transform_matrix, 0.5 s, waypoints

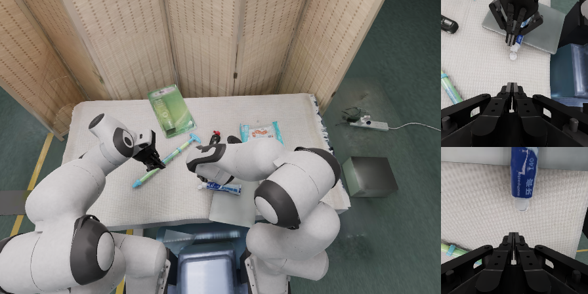R 365 35 114, 2 43 -90, -99 13 4, 1. L 357 192 236, -7 -49 -87, -98 -12 14, 1. Camera -115 -22 1198, 50 -3 -86, -2 -100 2
right matrix: -0.128 -0.992 0.022 0.365 -0.895 0.125 0.427 0.035 -0.426 0.035 -0.904 0.114; gripper: 0.001
left matrix: 0.172 -0.983 -0.066 0.357 -0.865 -0.119 -0.487 0.192 0.471 0.140 -0.871 0.236; gripper: 0.001

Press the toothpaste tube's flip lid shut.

right matrix: -0.137 -0.991 0.011 0.347 -0.975 0.137 0.176 -0.007 -0.175 0.013 -0.984 0.111; gripper: 0.064
left gripper: 0.000
